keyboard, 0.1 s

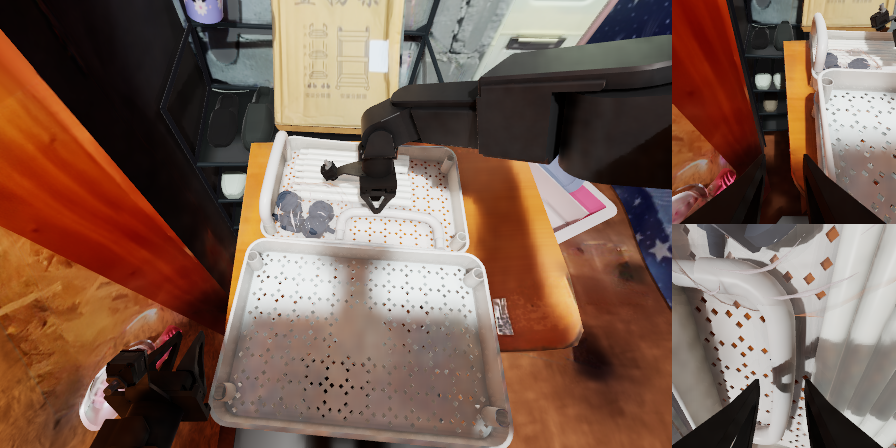R 89 518 352, 9 97 -21, 3 21 98, 34. L -203 448 69, 0 41 91, 100 1 0, 29. Base. Camera 558, 1 86 50, 100 -1 0

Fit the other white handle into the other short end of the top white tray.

R> d1 f5 s2
